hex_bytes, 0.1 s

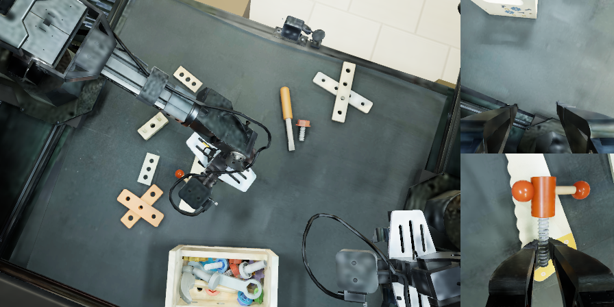R -43 740 107, -30 95 -6, -75 -20 63, 9. L 240 570 -67, -9 100 0, -3 -1 100, 47. Camera 779, 0 98 18, 100 0 0

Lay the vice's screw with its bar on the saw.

801804800800800800FFF800800800800800800371
